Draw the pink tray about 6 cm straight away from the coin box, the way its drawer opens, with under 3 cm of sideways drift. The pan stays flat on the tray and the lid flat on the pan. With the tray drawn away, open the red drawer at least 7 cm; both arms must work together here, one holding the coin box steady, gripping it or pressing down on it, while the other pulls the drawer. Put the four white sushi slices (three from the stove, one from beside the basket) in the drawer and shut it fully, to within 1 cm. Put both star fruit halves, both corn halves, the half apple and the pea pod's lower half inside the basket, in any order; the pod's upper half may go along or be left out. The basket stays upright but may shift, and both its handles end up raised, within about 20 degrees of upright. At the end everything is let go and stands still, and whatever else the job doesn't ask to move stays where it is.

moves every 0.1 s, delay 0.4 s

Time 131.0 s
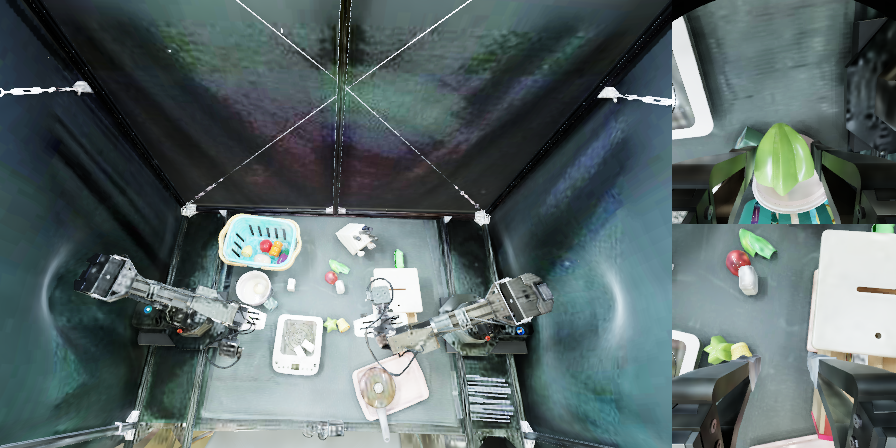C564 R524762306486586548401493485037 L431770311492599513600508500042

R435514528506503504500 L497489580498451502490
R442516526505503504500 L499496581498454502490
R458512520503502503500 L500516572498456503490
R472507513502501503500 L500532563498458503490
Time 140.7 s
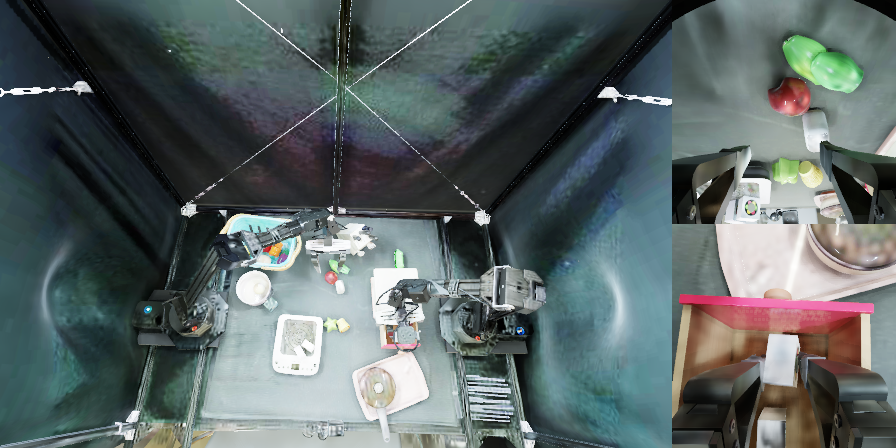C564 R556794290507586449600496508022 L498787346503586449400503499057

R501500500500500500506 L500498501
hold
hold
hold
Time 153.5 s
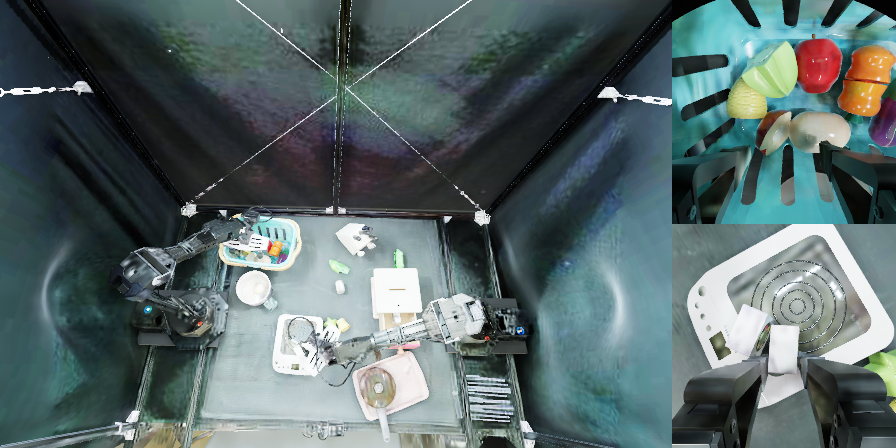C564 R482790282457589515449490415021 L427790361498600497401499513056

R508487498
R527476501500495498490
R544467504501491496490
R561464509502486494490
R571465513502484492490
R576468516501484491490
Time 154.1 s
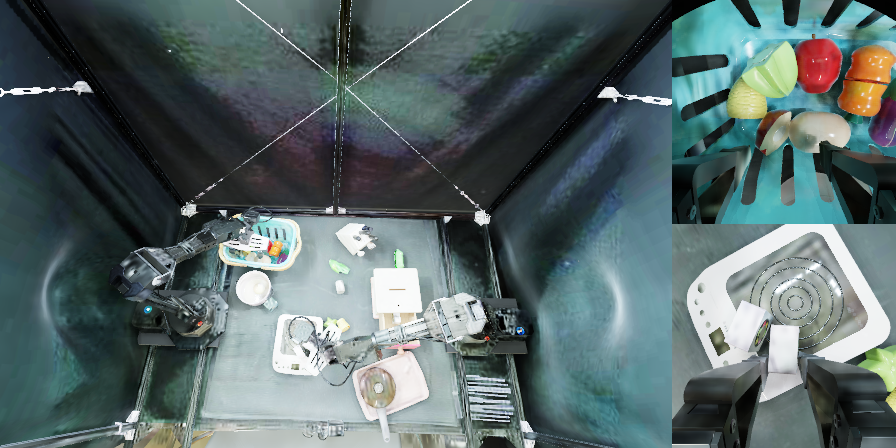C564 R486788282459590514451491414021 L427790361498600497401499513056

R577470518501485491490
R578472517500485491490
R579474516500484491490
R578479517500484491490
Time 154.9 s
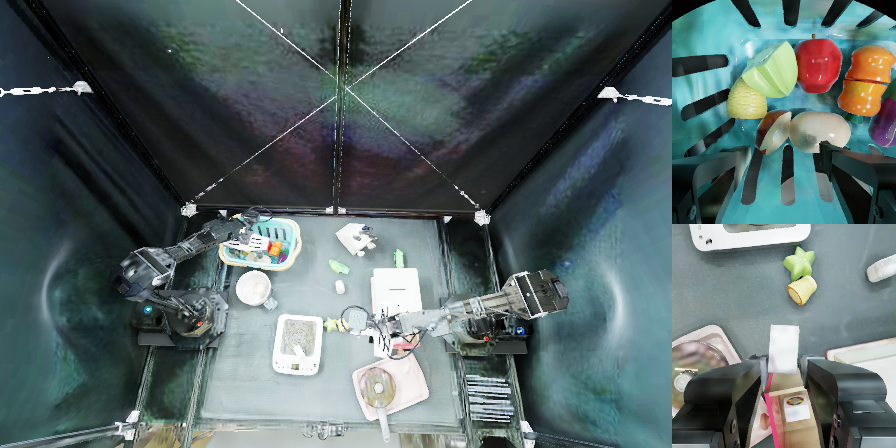C564 R536763292472596503490500401021 L427790361498600497401499513056

R506566503499498496490
R497566500500499497490
R496558500
R498542500
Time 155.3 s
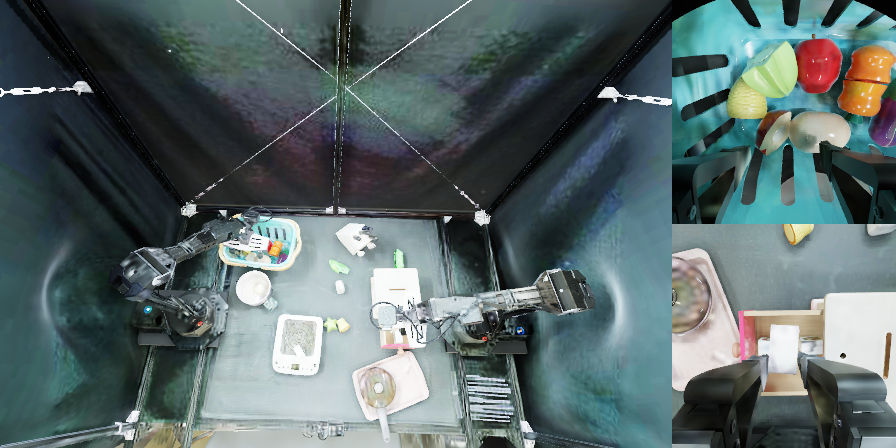C564 R553767297478597499503500400021 L427790361498600497401499513056

R499531500
R502520500
R503513500
R504511500
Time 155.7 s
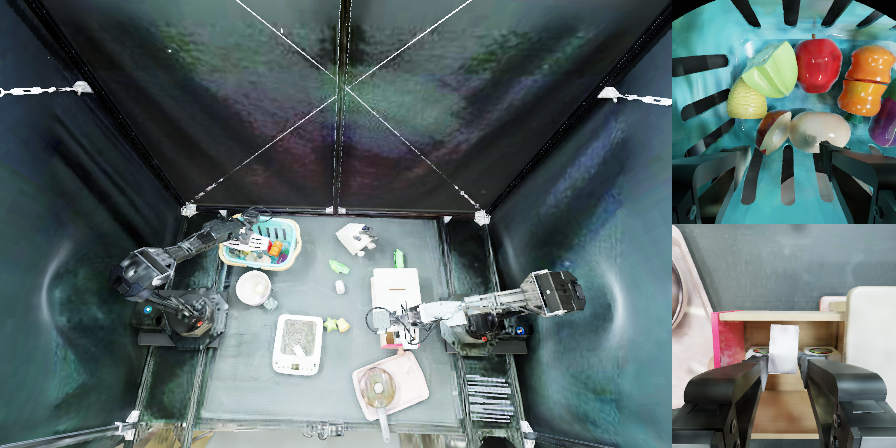C564 R550785297478598499504499400021 L427790361498600497401499513056

R505511500500500497490
R504510500
R505510500500500497490
R504509501
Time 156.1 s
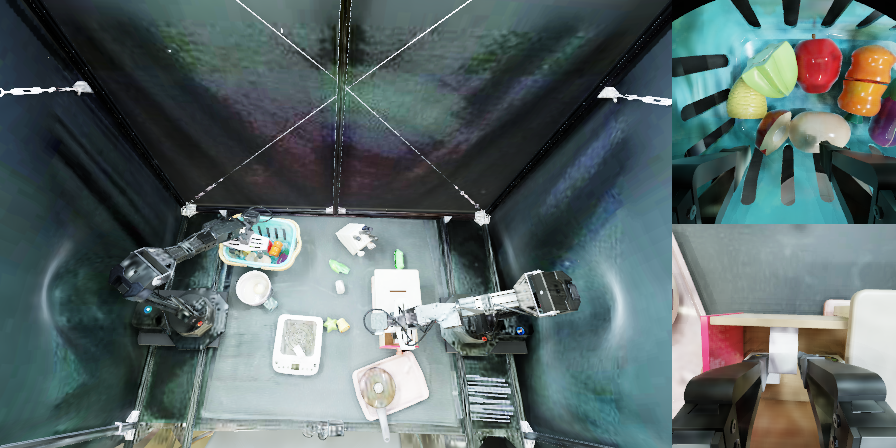C564 R550787297478597499504499400021 L427790361498600497401499513056

R504510501
R504510501500500497514
R505510501500500497510
R504509501500500497507
R505508500
R504506500
R502503500
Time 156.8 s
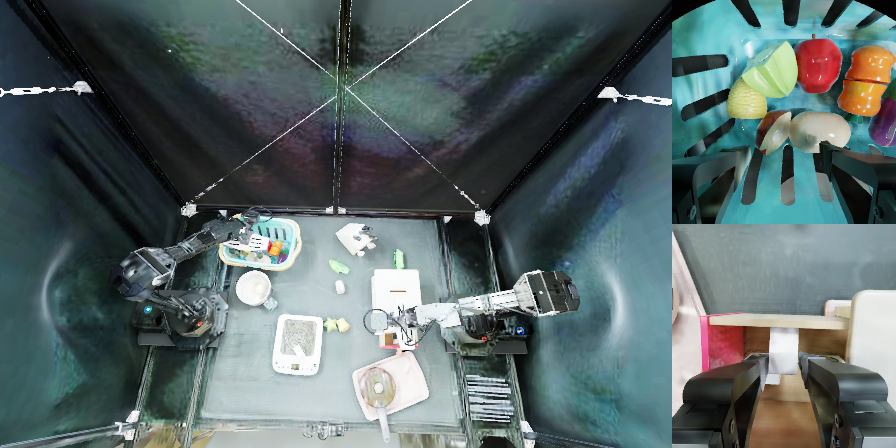C564 R550788297478598498504499400030 L427790361498600497401499513056

hold
hold
hold
hold
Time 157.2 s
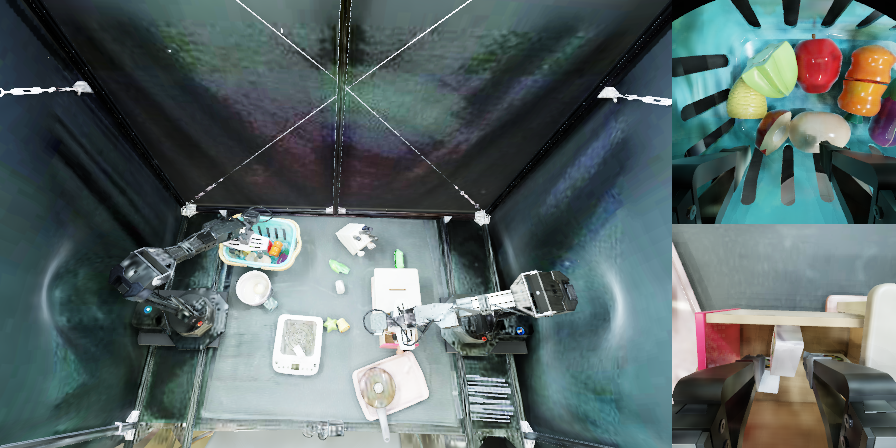C564 R551790297480598498504499400030 L427790361498600497401499513056

hold
R501494500 L500493500
R500487500 L499487500
R501471498500500498500 L503468500501501499500
R499457496500499497500 L507451501501502499500
R500450481501492495500 L526445498501509499500
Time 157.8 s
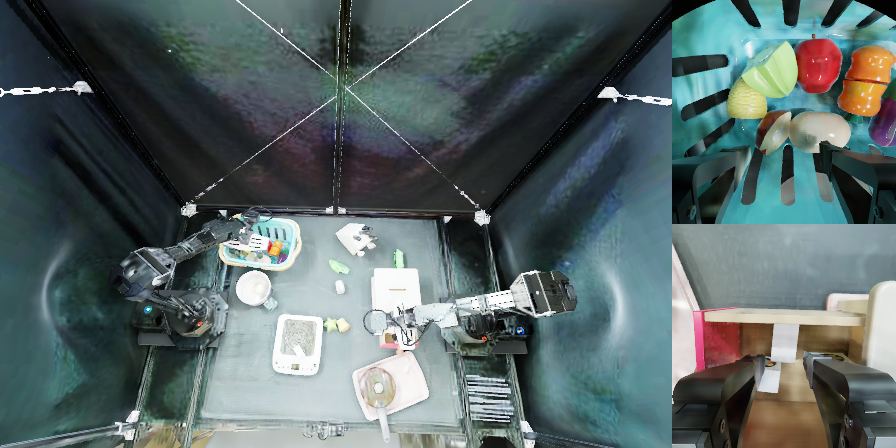C564 R551790297481598499504499400030 L426790360498600497401498513056

R501449467501486493500 L544447496501515499500
R502458462501484492500 L563456492501521499500
R502467466501486493500 L570467490500522500500
R500483478501491494500 L574477485500523500500
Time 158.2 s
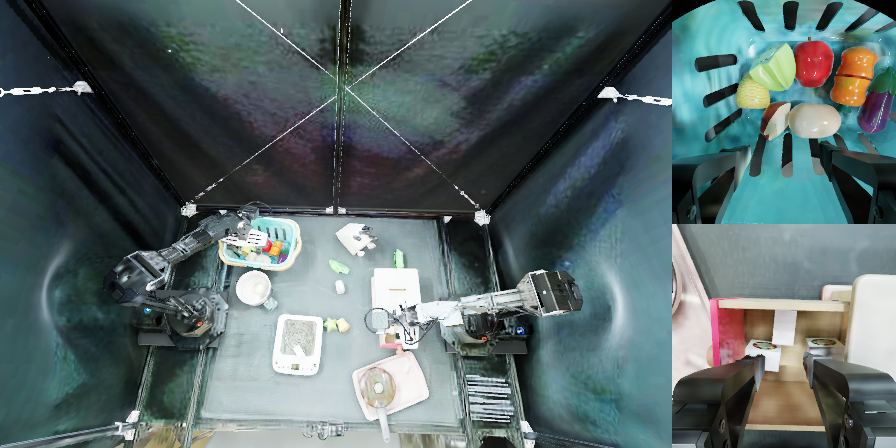C564 R553779296487599499506500400030 L428777361497600496401498514056

R499495487501495495500 L575482481500522499500
R497499493500498498500 L573492473500522499500
R497497495 L570499466501522499500
R496495496 L563510456501522499500
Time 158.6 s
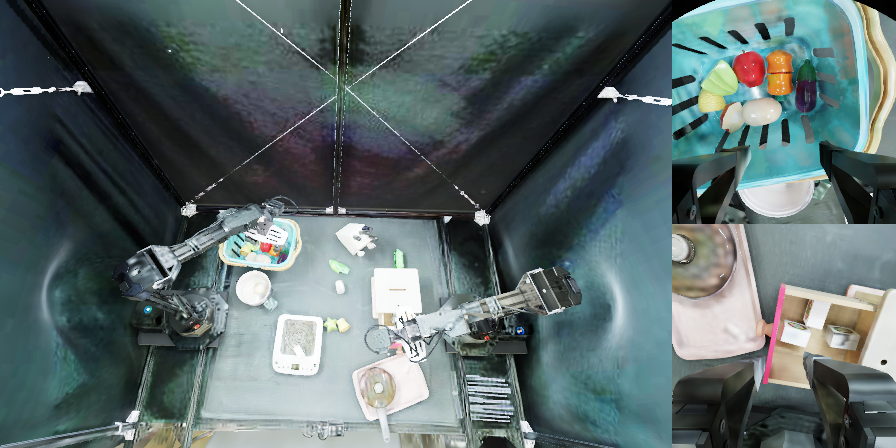C564 R555769285498600499522500402030 L452764358497600497408498539056

R496495496 L556518450501521499500
R497496497 L548525445500521499500
R497496497 L542530442500520499500
R498496497 L533530447500518498500
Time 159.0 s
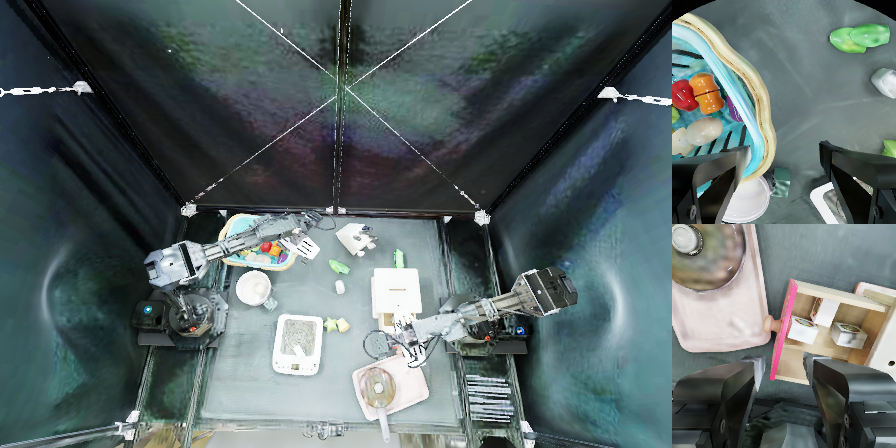C564 R555770284501600500523499403030 L476765347497600498421498561056

R498497498 L527528452501516498500
R499499499 L518520465501511498500
L511513477500507499500
L506505489500504499500
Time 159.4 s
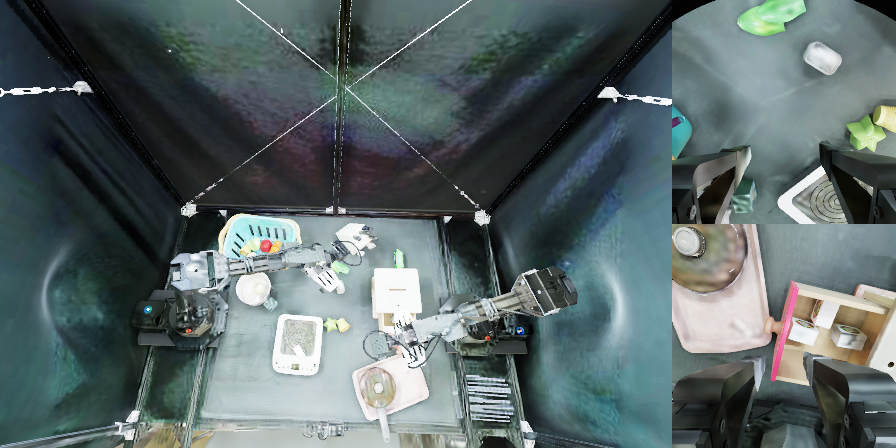C564 R554769284500600499523499403030 L490776327496600499438498578056

L503501496
L502498498
L502497499
L502497498
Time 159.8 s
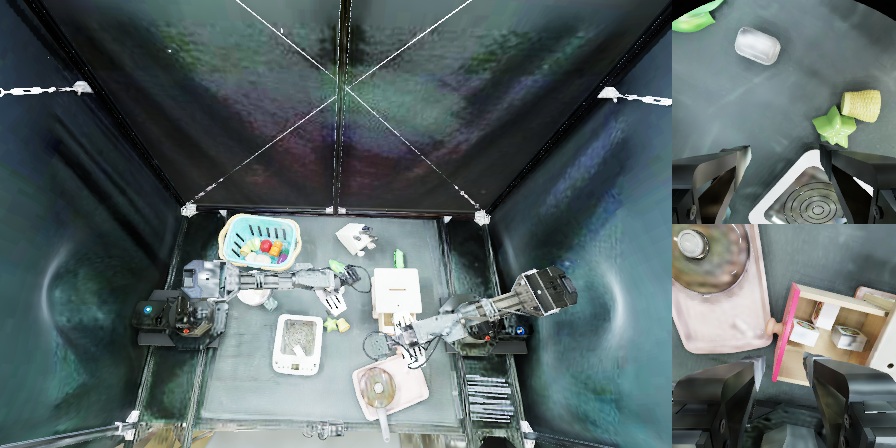C564 R554769283499600499523499403030 L494783318496600499446499584056

L502497499
L501497498
L501497499
L501497499
L501497500
L501497500
L501498501
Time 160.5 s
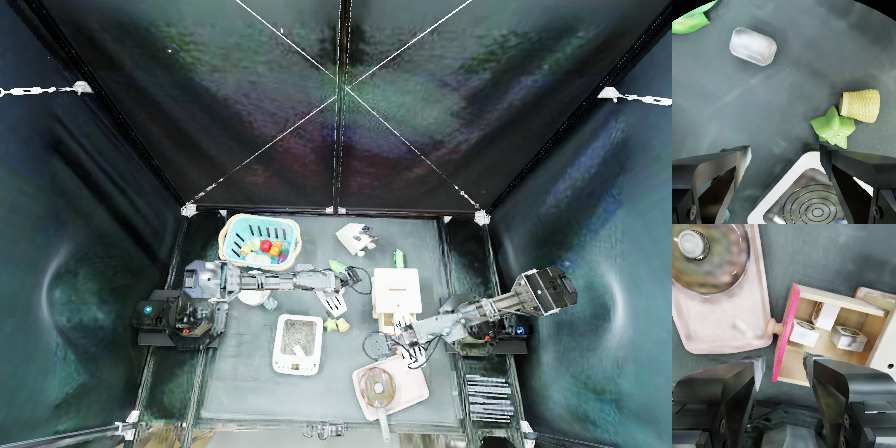C564 R554769283499600499523499403030 L494783318496600499447499585056

L501497501
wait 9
L503504493500503500500
L505508486500507500500
L511521470500512500500
L515534457500517501500
L512547462500514502500
L507552476500508502500
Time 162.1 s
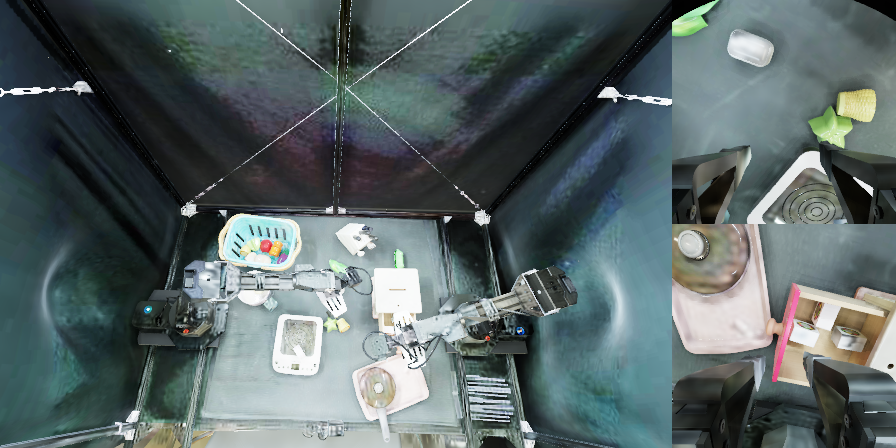C564 R554769283499600499524499403030 L495782316498600499450499586056

L501547491500503502500
L497539499
L495527500500500503500
L493519500500500503500
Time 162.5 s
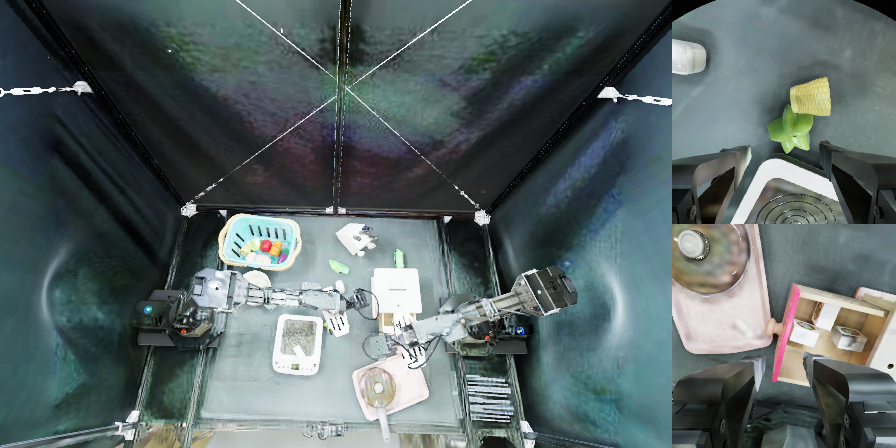C564 R554769283499600499524499403030 L501793303500600500465500594056

L493515500501500504500
L493513501500500504500
L493512501500500503500
L495511500
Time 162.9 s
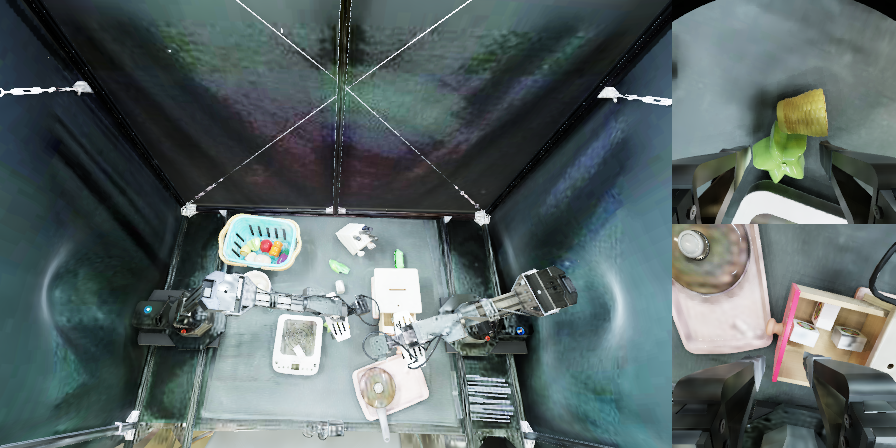C564 R554769283499600499524499403030 L501799303500600500465500594056

L495509499
L496507500
L498504500
L499502500
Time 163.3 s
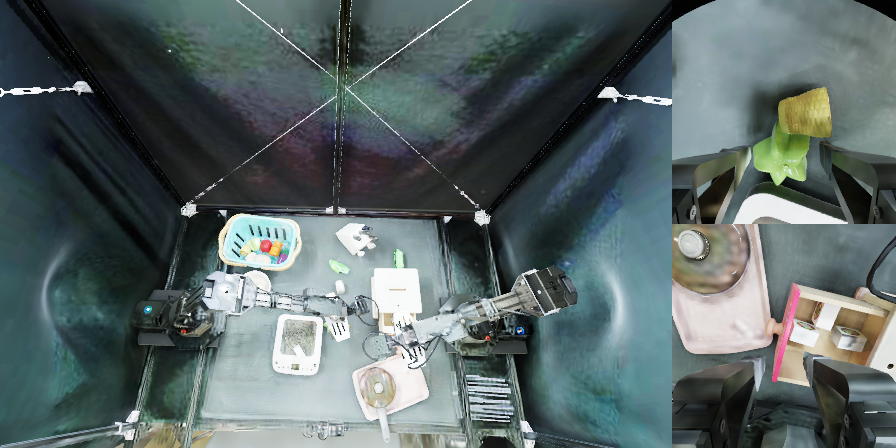C564 R554769283499600499524499403030 L501801303499600500466500594056

L500500499500500500460
L500500500500500500460
L499500500500500500460
L500500500500500500460
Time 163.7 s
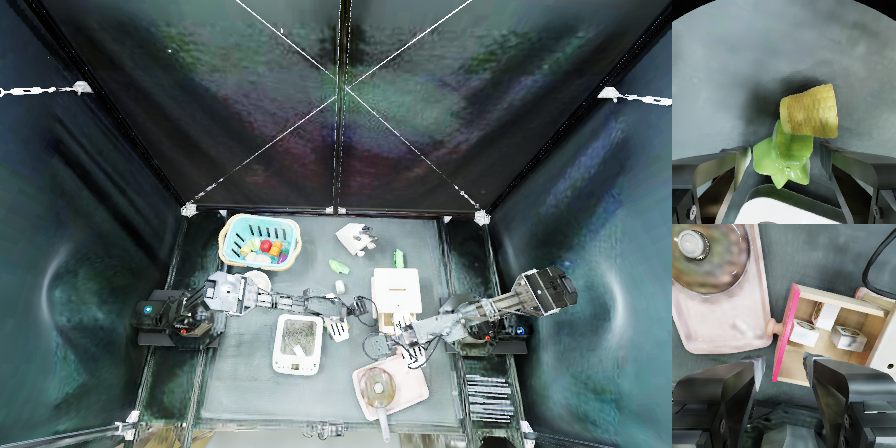C564 R554769283499600499524499403030 L500803303498600500466499594056

L499500500500500501460
hold
hold
hold
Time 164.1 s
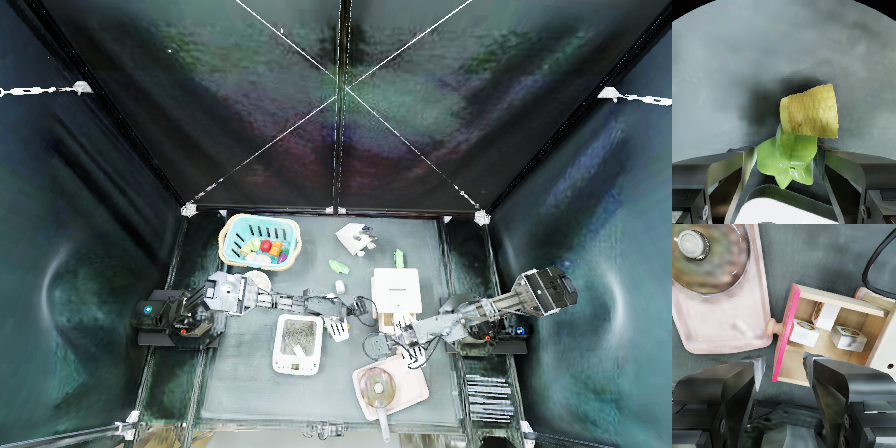C564 R554769283499600499524499403030 L500803303498600500465499594046

hold
hold
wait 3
L501492500
L501483500
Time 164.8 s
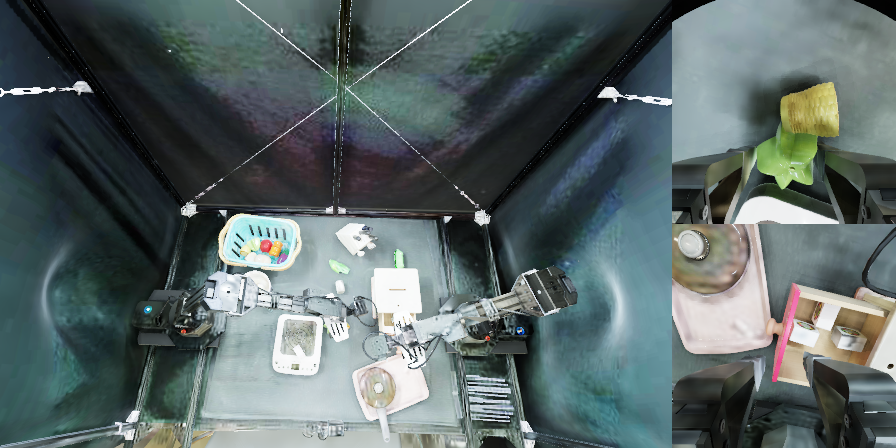C564 R554769283499600499524499403030 L499803303497600500465499594046

L502462500
L503442500
L502421503500499496490
L498412506500498496490
L487416519500496495490
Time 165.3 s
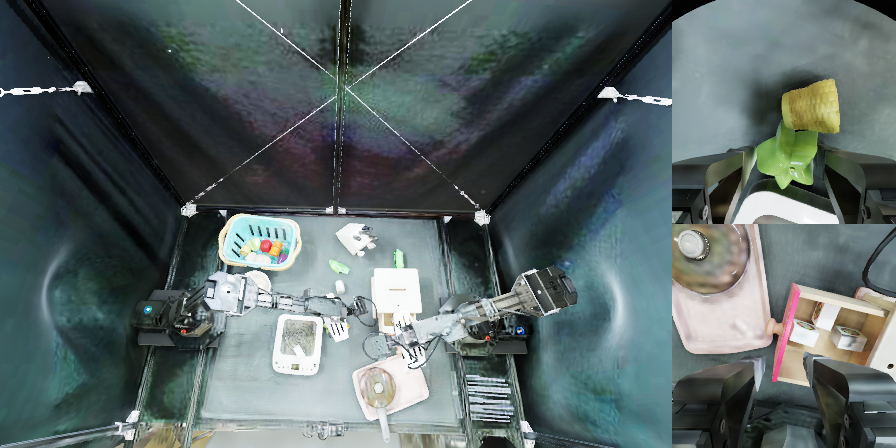C564 R554769283499600499524499403030 L499800303494600500466498594046

L478422533501493495490
R492502499501503500508 L468439552501489494490
R485503498501507500508 L460456563502486494490
R464506496502516502505 L451473568502484494490
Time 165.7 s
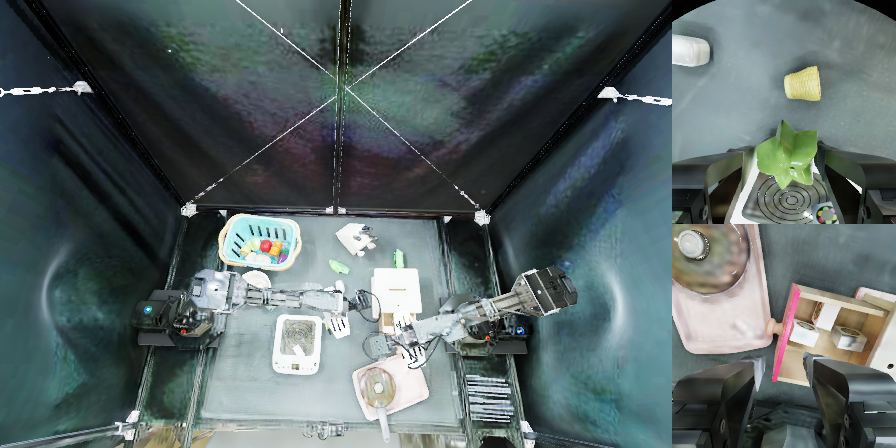C564 R554769283499600499524499403030 L497776304494600500465498594046

R447509496502523504500 L447483566503483495490
R430510494503529505500 L444491564503482495490
R421509495503533505500 L443496561503482495490
R419505495503533506500 L440501559503480496490
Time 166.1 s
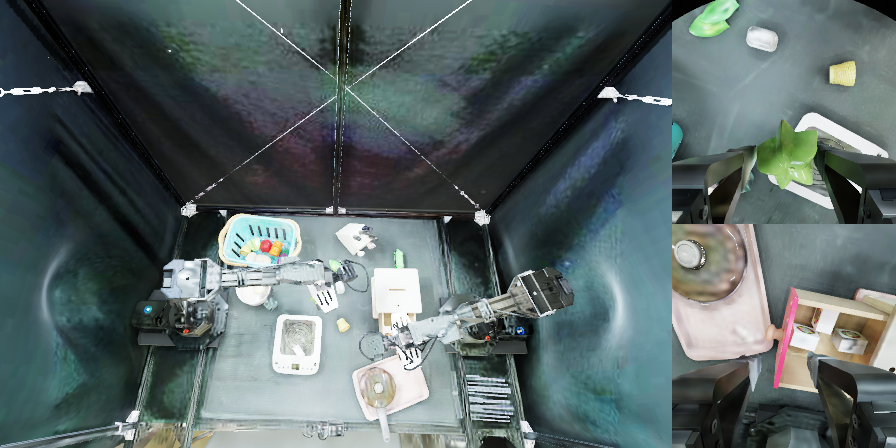C564 R549770282500600500515500401037 L485760323500600500452500587046

R421501496503532506500 L438505556504480496490
R428495497502528506500 L436510554504479497490
R434491498502525506500 L435513552504478497490
R451490500501519505500 L435521549504477498490
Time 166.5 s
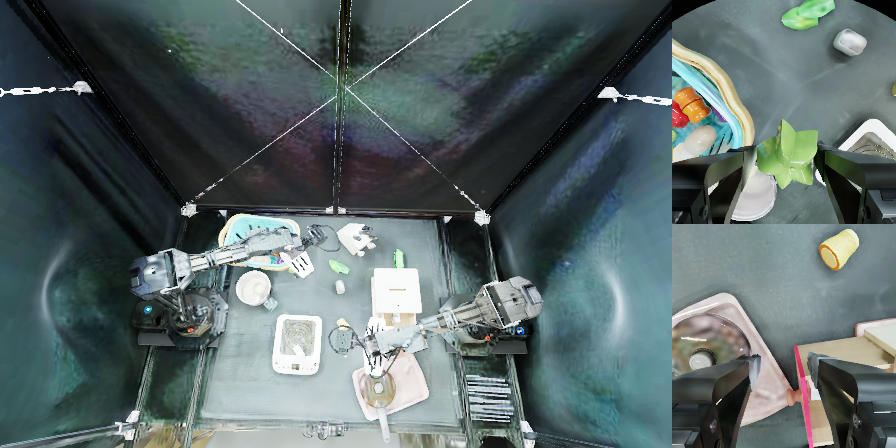C564 R524774279496600505476503403037 L466758345504600504433500575046

R465490501501513505500 L436526548504477498490
R482490503501507503500 L451542540503482499490
R491490503501503502500 L465555533503486499490
R496491504 L483557521501492500490
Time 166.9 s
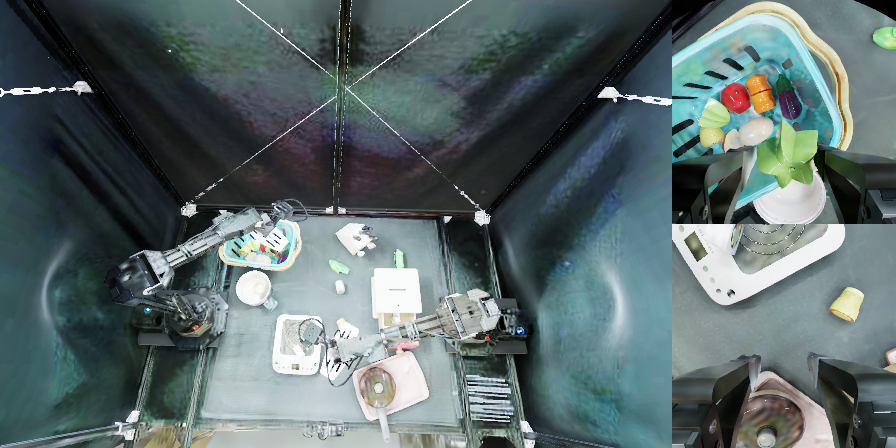C564 R501775277494599508447504416037 L444762363506599509416500554046

R496492504500501503500 L493553513500496501490
R498492504 L497539507
R498492504 L498529504
R499492504 L497517502
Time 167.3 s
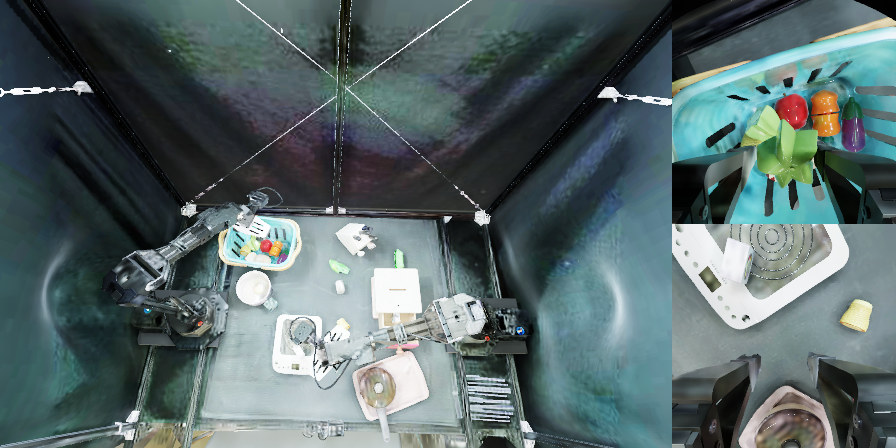C564 R497774277493599509443504418037 L431778375506599514408500538046

R499493503 L496510501
R500494501 L496505500500499500514
R500496500 L495505500500499500513
R500498500 L496504500499499501511
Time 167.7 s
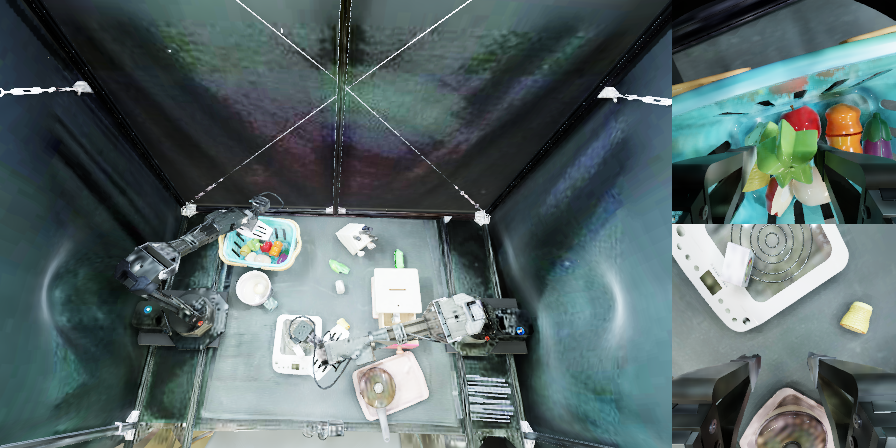C564 R497774278492599510442503419037 L432787377506599514408500538046

L496503499
L497503499
L498501500
L499502500
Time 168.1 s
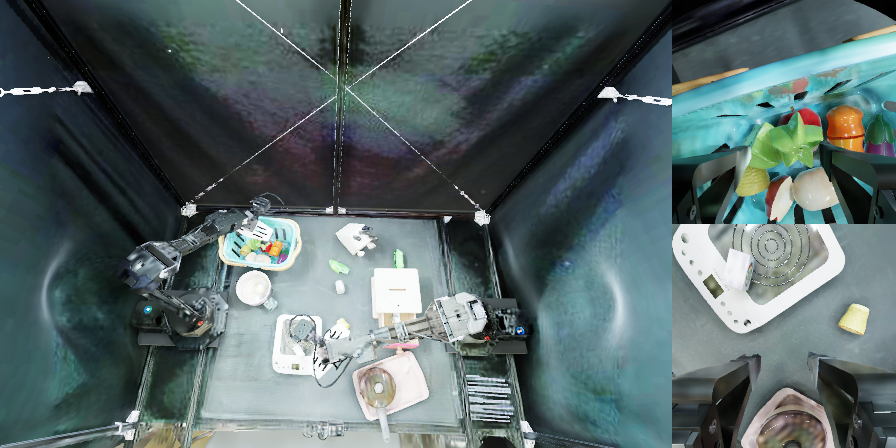C564 R496772278491599509442502419037 L431788377506599514407500538058

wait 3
R494501500500502500500
R489502500500504501500
R474505499501508502500
R463508500501511502500
R459510500501512502500
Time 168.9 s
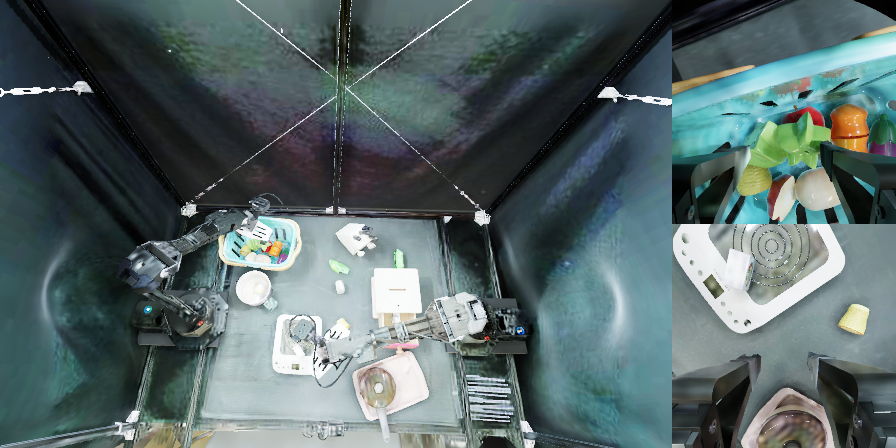C564 R496772278491599509441502419037 L431789377505599513407500537058

R460510500501512503500
R465522503500510503500
R471535504500509502500
R480541506500506501500
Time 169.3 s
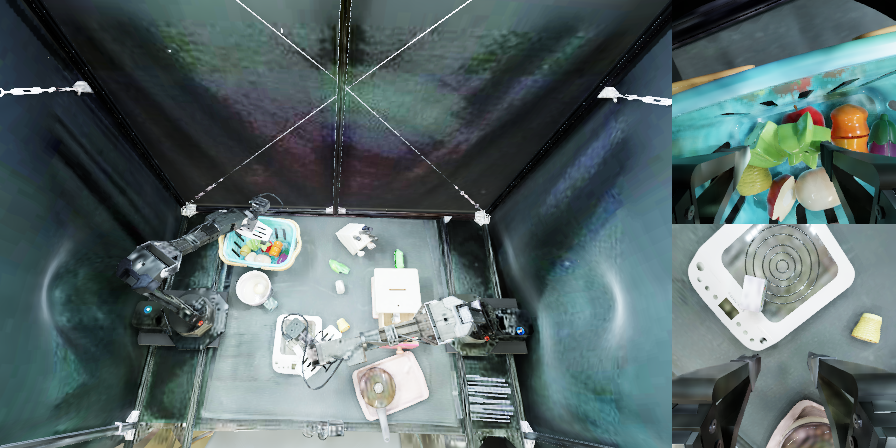C564 R486773277489599511432501426037 L431789377505599513407500537058

R487541506500504501500
R492532504
R497528503
R499518502501500499496
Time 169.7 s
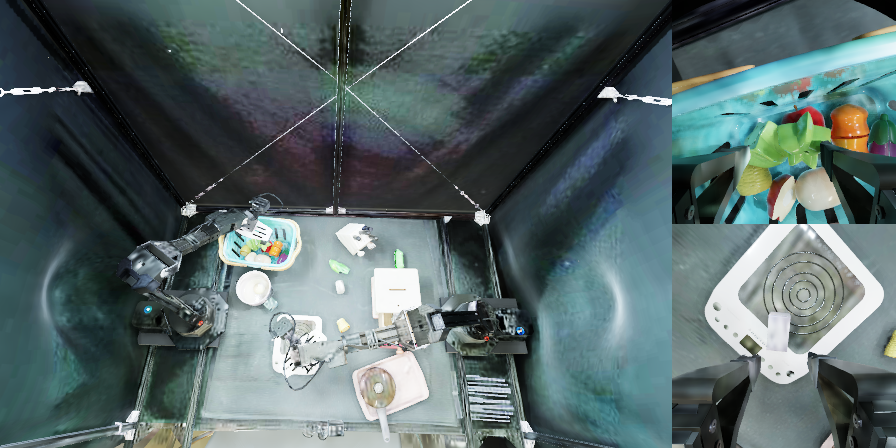C564 R476783278488599512425499434037 L431789377505599513407500537058

R500511503
R501507502
R502507502
R502507501
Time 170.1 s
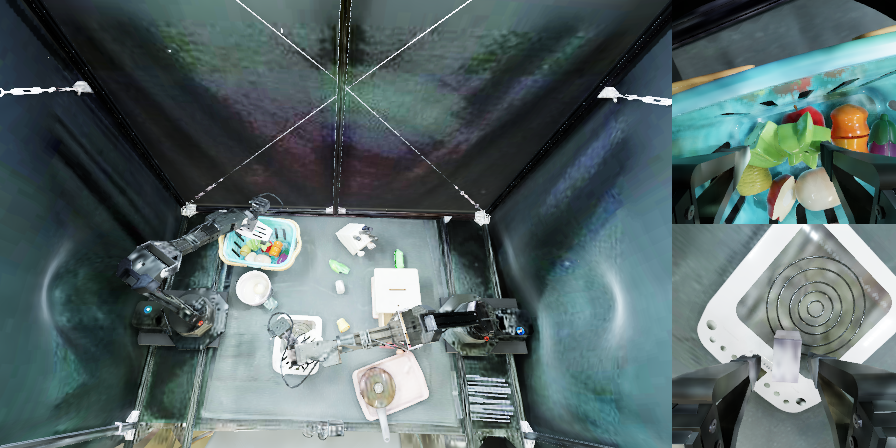C564 R473790279487598512424498435036 L431789377505599513407500537058

R501506501
R500504501500501499494
R501503501500501499494
hold
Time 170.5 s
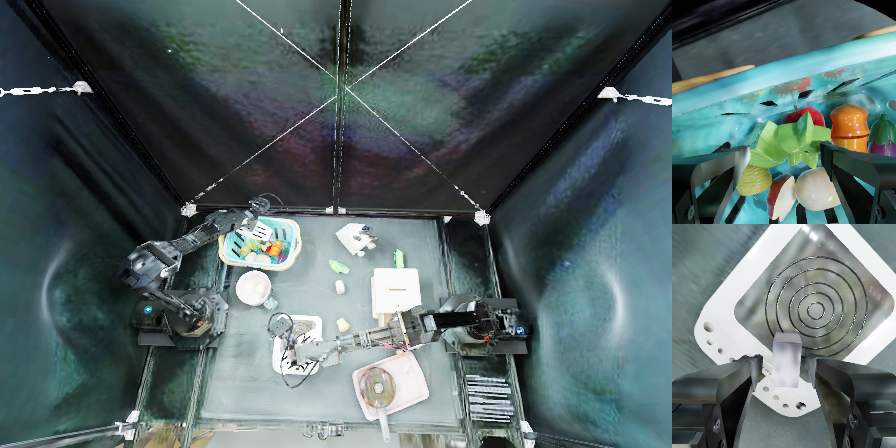C564 R473791279487598513424498435034 L431789377505599513407500537058

hold
R499498499
R499498499
R499500499500500500471
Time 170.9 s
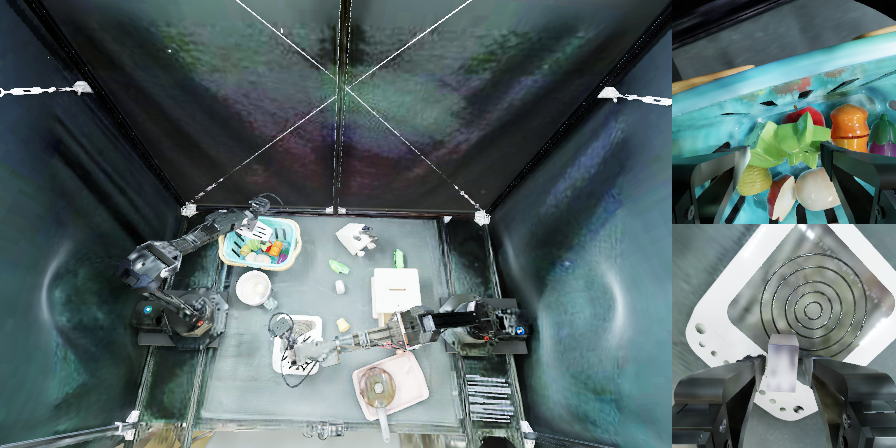C564 R474792280488598513424500435029 L431789377505599513407500537058

R499499499500500500471
R499499499500499500480
R499499500500500500480
R500500500500500500480
hold
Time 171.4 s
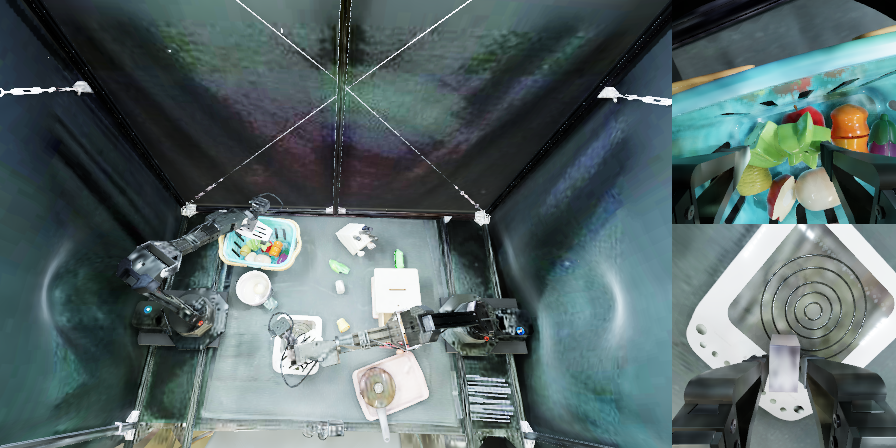C564 R474792280488598513423500436021 L431789377505599513407500537058

hold
hold
hold
hold
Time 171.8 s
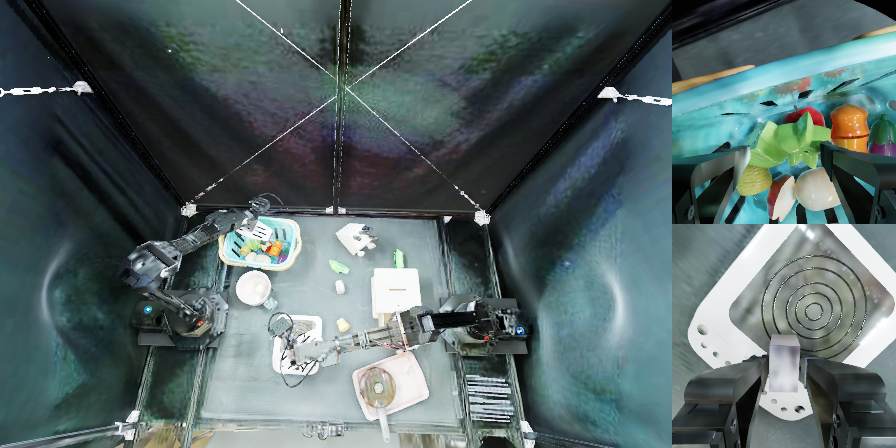C564 R473792280488598513423499436021 L431789377505599513407500537058

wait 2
R502494500 L499492499500499499500
R504488499500499500490 L499485499
R518478504500495499490 L504463496499489496500
R530468509500491500490 L511444496498479491500
R545462515499487500490 L534439489495474488500
R554465522499486499490 L553443482493473486500
R562469526500485498490 L571456473492483488494
R567473526500484498490 L579464467492492490494
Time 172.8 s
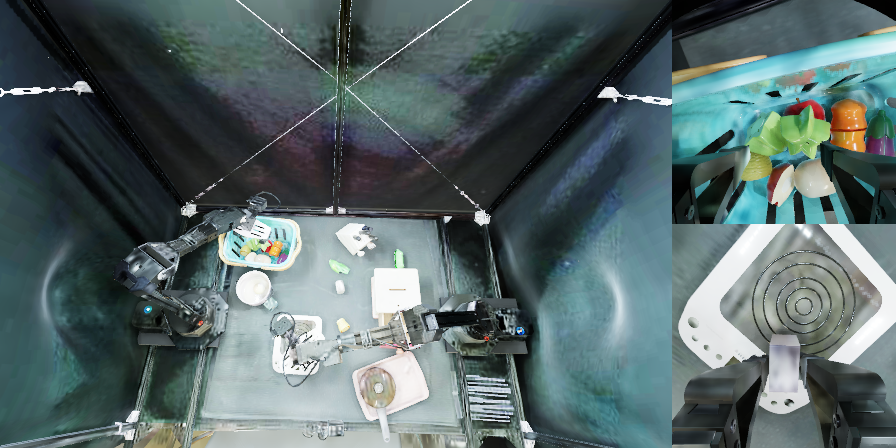C564 R479788281490599513427502432021 L430781375505599510403502525058

R571477523500482498490 L581475461492496492500
R573480519500482498490 L579482458491496494500
R574486516500481497490 L575489452491495495500
R575491513500480497490 L572494448490493495500
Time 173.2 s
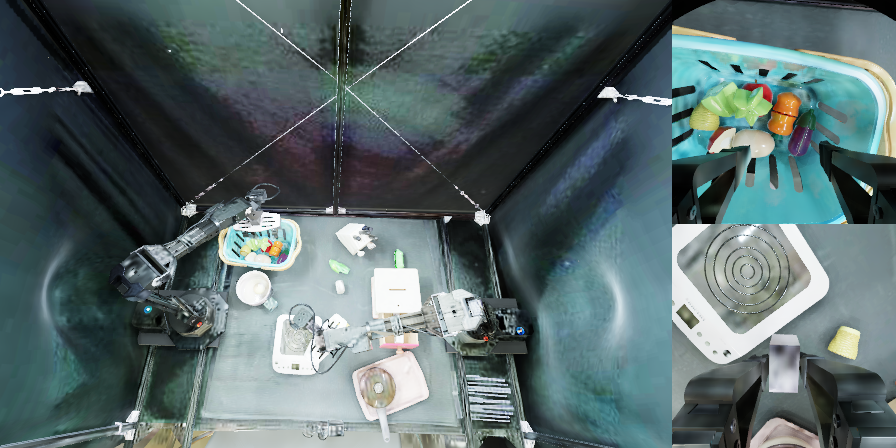C564 R500777289490599512443504418021 L450767368514599503401514495053

R577496509499480496490 L566502441488491497500
R578501507499479496490 L562507436487489498500
R575512504500479496490 L555513433487488500500
R572520502500479496490 L551517431487487501500
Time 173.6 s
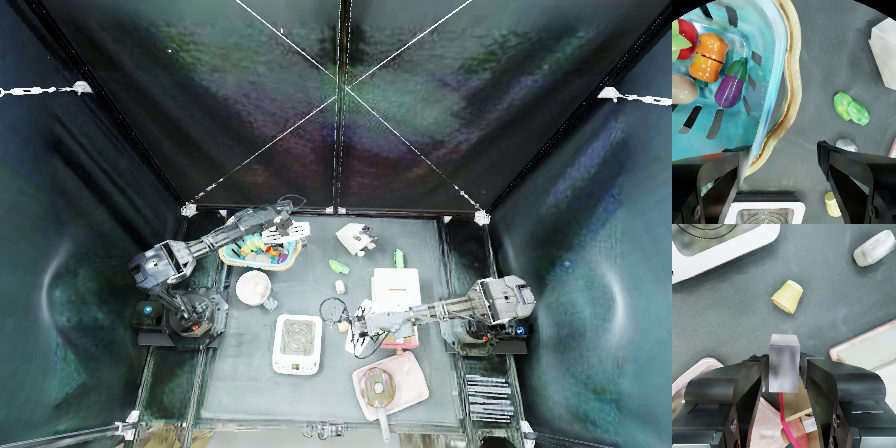C564 R526770295489599510465505406021 L475765353518598493403517484053

R554538500500484497490 L547523431487486502500
R536552499500489497490 L544526431488487503500
R519555499500495497490 L537531440490491502500
R509551499500498497490 L531534448492494501500
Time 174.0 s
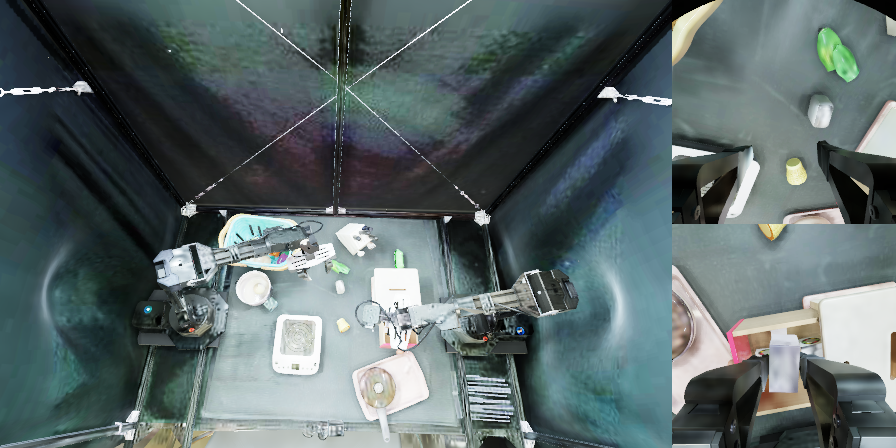C564 R552771298489599507491506401021 L493773331517597481407509464053

R505539499500499497490 L523526465495497500500
R504529499500500497490 L516516478
R506520499500500496490 L511503489
R505512499500500496490 L508495492
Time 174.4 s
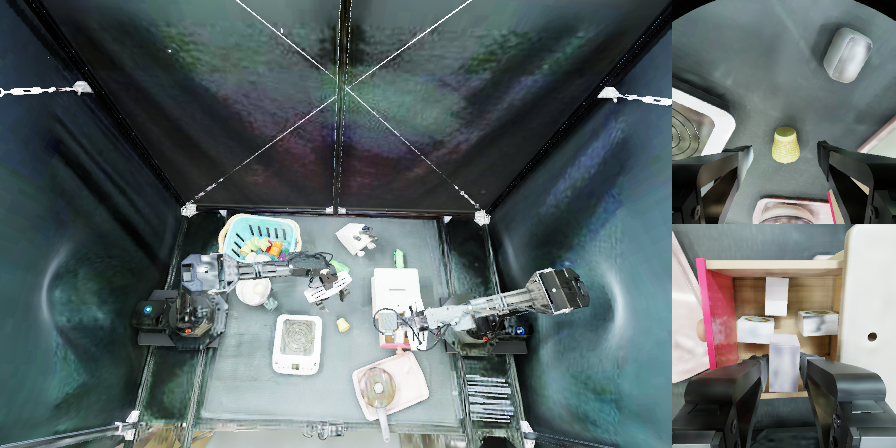C564 R560786298488599506500507400021 L504787311514595472413498451053

R505510499500500496490 L506491494
R505509499500500496490 L505490493
R505508499500500497490 L506489493500501497500
R505508499500501497490 L505490493
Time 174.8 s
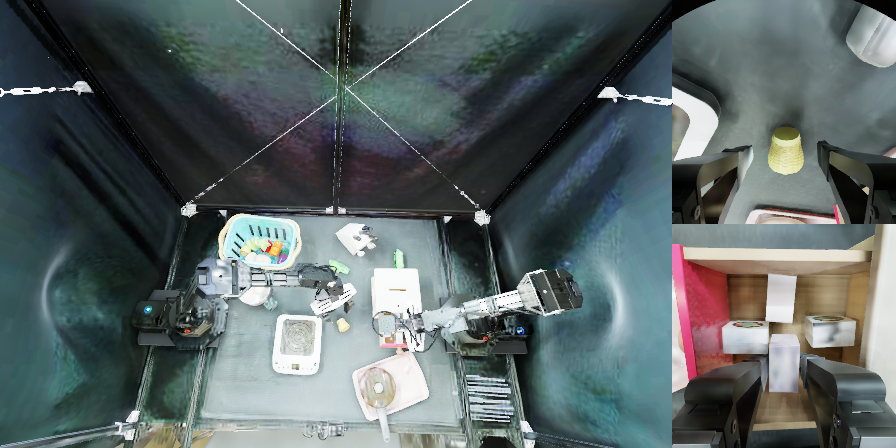C564 R560791298487599506501506400021 L507794307513595470414496449053

R504506499 L504490495
R502503499 L503491497
R502501499500500499514 L503491499
R501501500500500499510 L502493500
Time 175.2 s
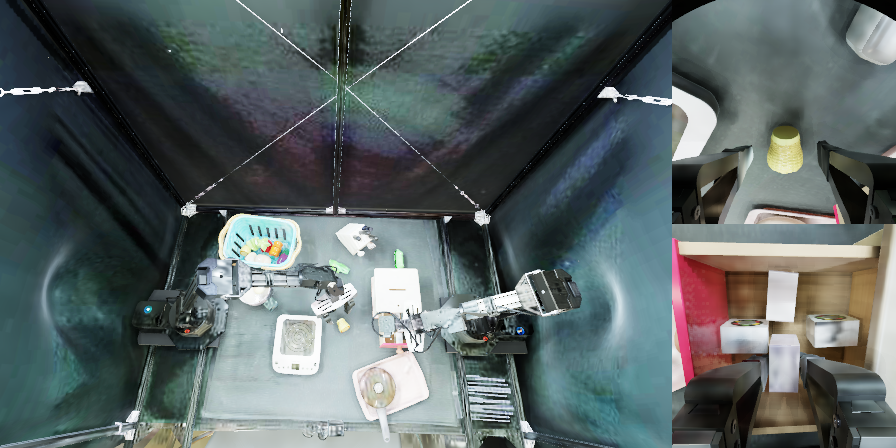C564 R561793298489599506501507400021 L507793307514595470414497450053

R501501500500500499508 L501496500
L501497499
L500499499
hold
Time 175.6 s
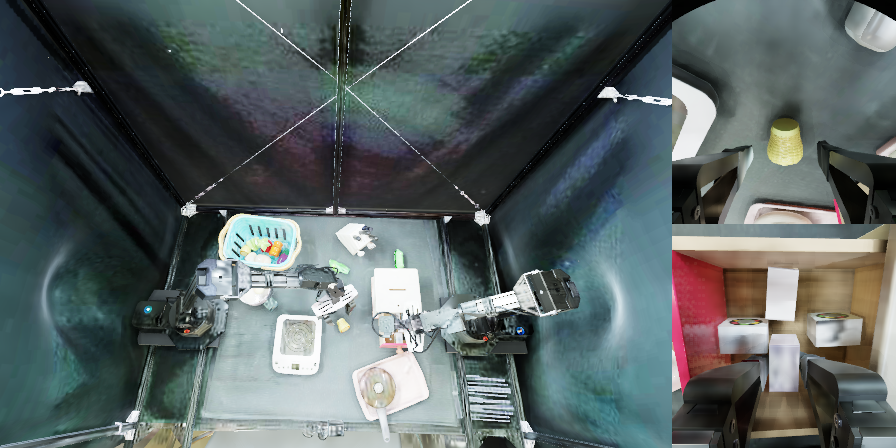C564 R561793298490599506501506400030 L508792306515594470414498450053

hold
hold
L501506499500504500500
L502512497500507500500
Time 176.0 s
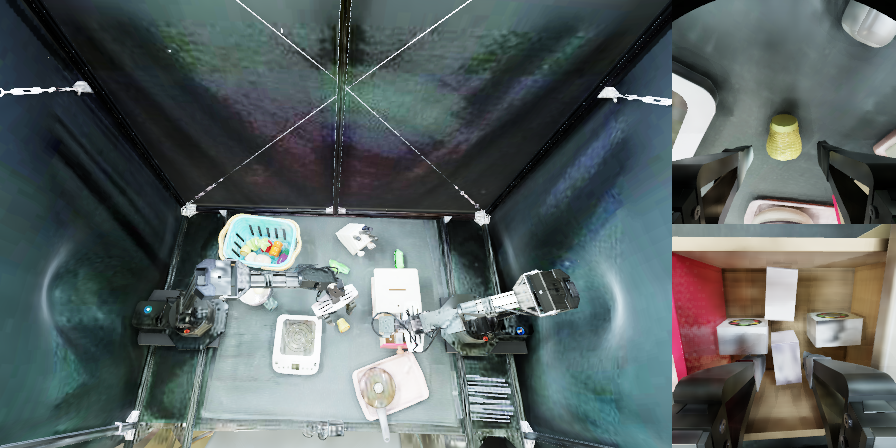C564 R561794298490599506500506400030 L508791306515594470414498450053

L504524494500509501500
L504536490499510502500
L503535490499507502500
L501530492500504502500
L500521495500502502492
L499514498500501502492
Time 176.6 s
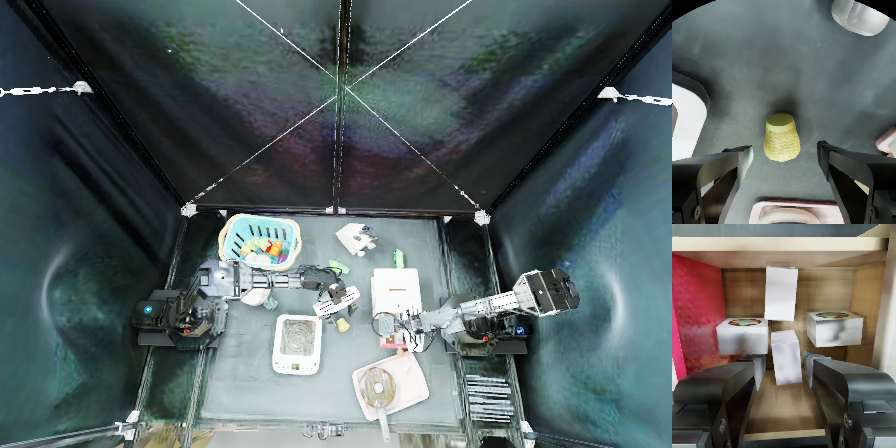C564 R561794298490599506500506400030 L510795304514594469409499458053

L498511499500501502495
L498510500
L498510499
L498510499
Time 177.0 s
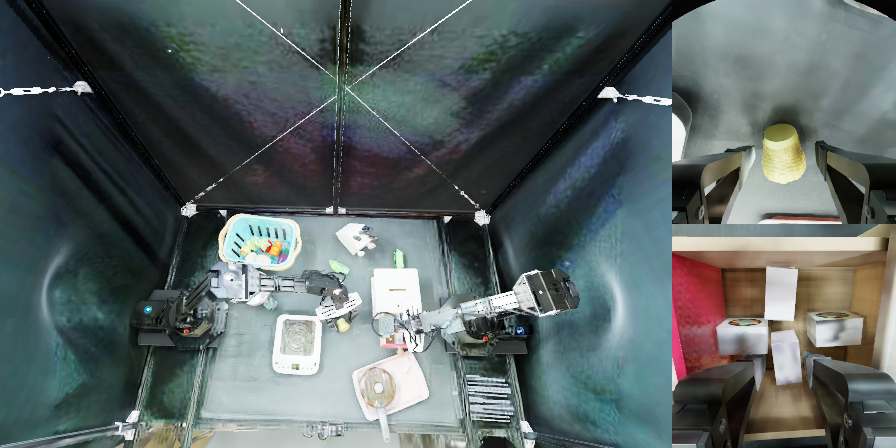C564 R561794298490599506500506400030 L511800302513594468408499461046

L498507499500500501460
L499503500500500501460
L499502500500500500469
L498503500500500501472
